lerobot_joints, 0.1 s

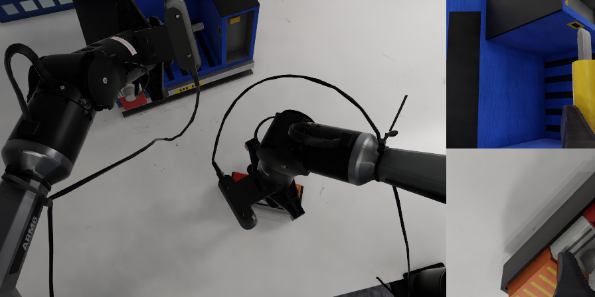R joints 46 104 -71 -1 62 -58, 231 -51 70, -1 -1 -100, 96 27 -1, 31. L joints -23 99 -87 -15 30 82, 455 66 249, 67 -43 -61, -70 -8 -71, 16. Camera 91 66 683, 36 -9 -93, -24 -97 0
{"right_j1.pos": 46.1, "right_j2.pos": 104.1, "right_j3.pos": -71.4, "right_j4.pos": -0.8, "right_j5.pos": 62.5, "right_j6.pos": -58.2, "right_grip.pos": 31, "left_j1.pos": -22.8, "left_j2.pos": 99.1, "left_j3.pos": -86.7, "left_j4.pos": -15.1, "left_j5.pos": 30.3, "left_j6.pos": 81.9, "left_grip.pos": 16}

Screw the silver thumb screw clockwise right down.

{"right_j1.pos": 45.9, "right_j2.pos": 103.8, "right_j3.pos": -71.0, "right_j4.pos": -1.0, "right_j5.pos": 62.3, "right_j6.pos": -61.8, "right_grip.pos": 8, "left_j1.pos": -22.8, "left_j2.pos": 99.1, "left_j3.pos": -86.7, "left_j4.pos": -15.1, "left_j5.pos": 30.3, "left_j6.pos": 81.9, "left_grip.pos": 0}
